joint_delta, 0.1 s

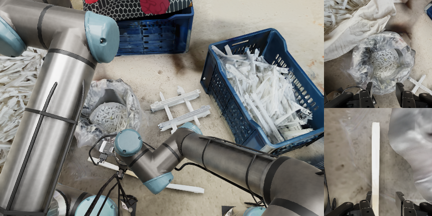R joints 138 -84 129 -145 -85 153, 195 204 57, 4 17 -99, 97 -25 0, 44. L joints 78 -107 91 -74 -90 112, 373 300 413, 0 0 -100, 83 -56 0, 44. Camera -31 46 963, 47 3 -88, 6 -100 0

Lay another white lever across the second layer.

R529537479480495529499 L500500500500500500499
